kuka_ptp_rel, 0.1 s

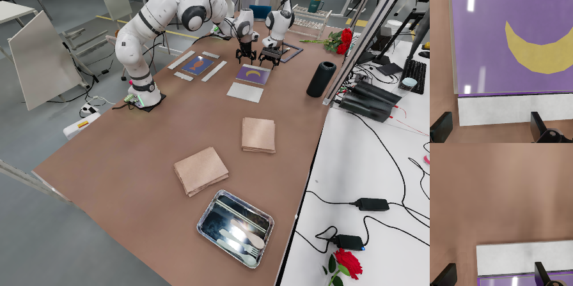R joints 42 56 25 -78 -32 132 -19, 371 130 20, 10 5 -99, 99 13 11, 88. L joints -14 44 -24 -99 19 132 37, 521 157 21, -13 0 -99, -98 -14 13, 88. Camera 819 -1102 767, -30 51 -80, 87 50 -1

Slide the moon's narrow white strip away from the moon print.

R: PTP_REL {A1 0.12, A2 -0.03, A3 -0.17, A4 -0.07, A5 0.15, A6 0.11, A7 -0.03}
R: GRIP(88.4)
L: PTP_REL {A1 -0.07, A2 -0.03, A3 0.11, A4 0.02, A5 -0.07, A6 0.03, A7 0.09}
L: GRIP(88.4)
